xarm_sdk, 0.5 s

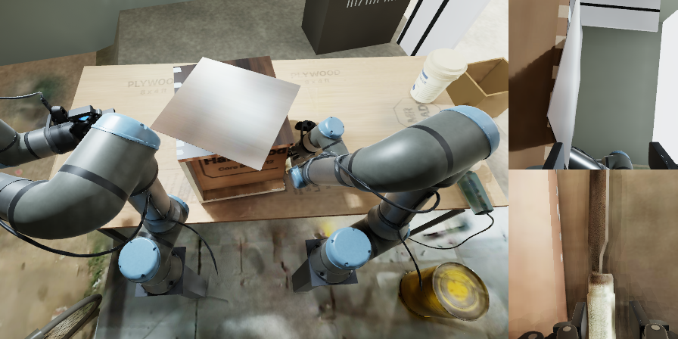R 430 -205 26, 23 31 -92, 5 -95 -31, 40. L 336 332 418, 32 -95 1, 9 4 100, 74. Camera -162 -15 1014, 48 -3 -88, -6 -100 0
right.set_servo_cartesian([429.6, -205.3, 26.4, -161.5, -13.2, -1.6])
right.set_gripper_position(384)
left.set_servo_cartesian([336.3, 332.1, 417.8, 89.6, 5.4, 18.9])
left.set_gripper_position(719)

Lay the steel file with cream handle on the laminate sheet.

right.set_servo_cartesian([430.3, -202.9, 22.1, -161.6, -13.2, -1.5])
right.set_gripper_position(380)
left.set_servo_cartesian([336.3, 332.3, 418.1, 89.7, 5.4, 18.9])
left.set_gripper_position(720)
